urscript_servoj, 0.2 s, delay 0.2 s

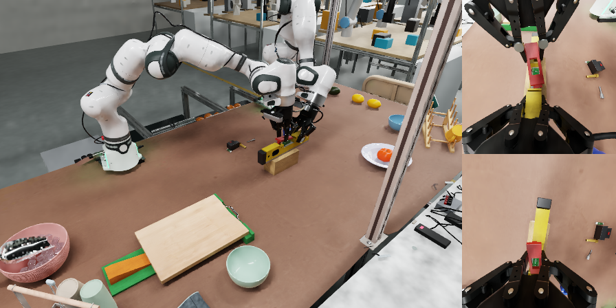R joints 34 41 22 -79 -12 122 136, 467 54 162, -1 7 -100, -98 -19 0, 32. L joints -27 17 -8 -130 -66 153 114, 460 153 117, 2 -56 -83, -100 -1 -2, 33. Camera 1270 -850 857, -67 51 -55, 61 79 -1
servoj([0.5929, 0.7217, 0.3764, -1.3821, -0.2165, 2.1237, 2.3818]) # right
rq_move(164) # right
servoj([-0.4704, 0.2938, -0.1358, -2.2682, -1.1489, 2.6690, 1.9911]) # left
rq_move(160) # left

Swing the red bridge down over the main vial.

servoj([0.6038, 0.7761, 0.3730, -1.3034, -0.2206, 2.1162, 2.3678]) # right
rq_move(254) # right
rq_move(255) # left
